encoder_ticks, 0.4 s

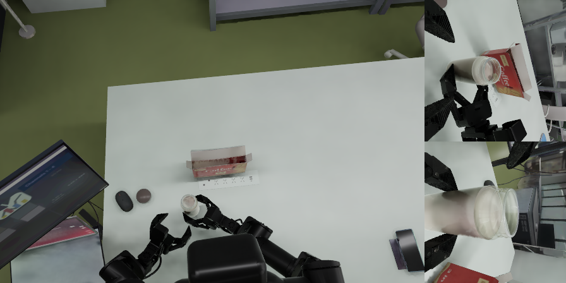R joints -5 -14 50 -71 -7 -7 8, 364 114 96, 53 75 -38, 82 -58 0, 70. L joints 31 55 -25 -126 30 13 12, 301 138 179, 67 -46 -58, -57 -82 -1, 95. Camera 70 10 1468, 39 -2 -92, -10 -99 -2
1988,1894,2612,1236,1968,1966,2143,70,2396,2676,1767,611,2386,2194,2182,95

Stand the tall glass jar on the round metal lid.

1988,1894,2612,1236,1968,1966,2143,29,2248,2574,1709,656,2373,2300,2160,95
